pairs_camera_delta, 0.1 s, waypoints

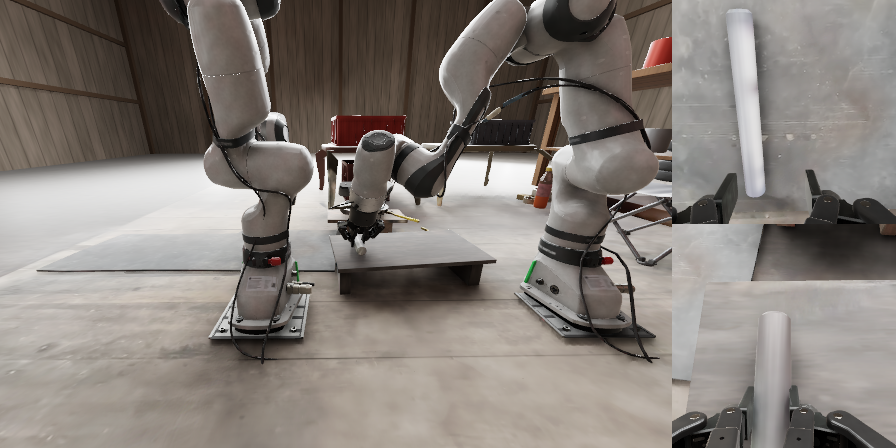R 67 57 795, -6 66 75, 99 -4 11, 29. L -213 -34 960, 1 99 15, 100 -1 0, 55. Camera 436, 0 -94 -33

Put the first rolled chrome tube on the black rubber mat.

R: position x=+0 y=+2 z=+1 rotation rx=-0.1 ry=-0.1 rz=+0.1 grip=-29 | L: position x=+0 y=+0 z=+0 rotation rx=-0.4 ry=-0.3 rz=+0.3 grip=+1
